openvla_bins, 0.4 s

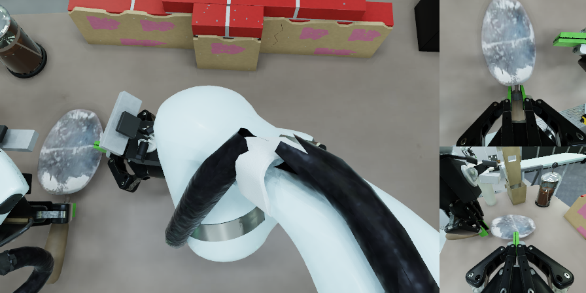R -186 1 581, -87 -7 50, 23 -93 27, 0. L -260 106 590, 21 13 97, 98 -2 -20, 23. Camera 650, -1 -27 -96

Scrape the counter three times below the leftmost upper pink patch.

103 147 140 129 115 119 1 126 131 139 127 128 129 0
